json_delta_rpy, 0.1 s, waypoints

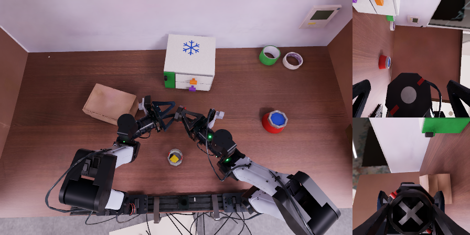R 304 -2 194, 74 66 -10, -9 -5 -99, 51. L 328 41 190, 46 -89 0, 9 5 99, 93. Camera 29 34 894, 36 -1 -93, -2 -100 0

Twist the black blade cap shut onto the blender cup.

{"right": {"position": {"x": 0.2, "y": 0.4, "z": 0.1}, "rotation": {"roll": -0.8, "pitch": 0.2, "yaw": 0.2}, "grip": 0.37}, "left": {"position": {"x": -8.9, "y": -12.1, "z": 2.6}, "rotation": {"roll": 0.1, "pitch": 0.1, "yaw": 0.8}, "grip": 1.00}}
